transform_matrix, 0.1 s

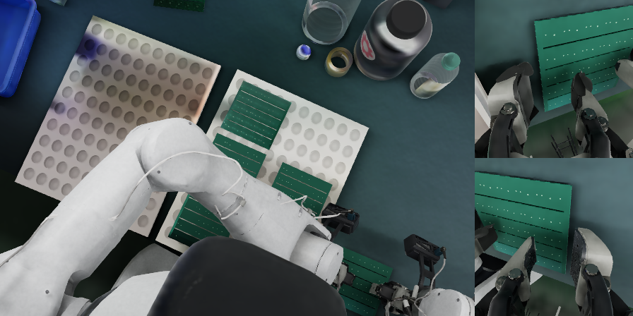R 223 -285 19, 0 37 -93, 1 -93 -37, 35. L 219 -187 19, 1 -38 -93, 0 -93 38, 36. Camera 181 18 1255, 14 6 -99, 41 -91 0
right matrix: 1.000 0.008 -0.004 0.223 0.009 -0.929 0.370 -0.285 -0.001 -0.370 -0.929 0.019; gripper: 0.035
left matrix: 1.000 0.002 0.010 0.219 0.006 -0.927 -0.376 -0.187 0.008 0.376 -0.927 0.019; gripper: 0.036

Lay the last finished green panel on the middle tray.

right matrix: 1.000 0.008 -0.005 0.222 0.010 -0.929 0.370 -0.277 -0.001 -0.370 -0.929 0.019
left matrix: 1.000 -0.002 0.010 0.219 0.002 -0.926 -0.378 -0.195 0.010 0.378 -0.926 0.019; gripper: 0.035
